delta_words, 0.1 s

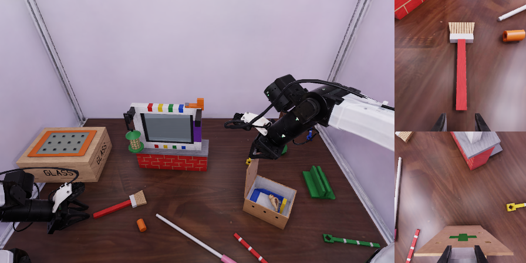R 154 449 449, -42 87 27, 51 -3 86, 24. L -352 621 371, 69 63 34, 44 0 -90, 30. Camera 663, -1 64 77, 100 1 0

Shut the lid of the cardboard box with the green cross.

R right 16 down 5 near 12 tipnear 2 ccw 1 tipright 2 close 1 L right 0
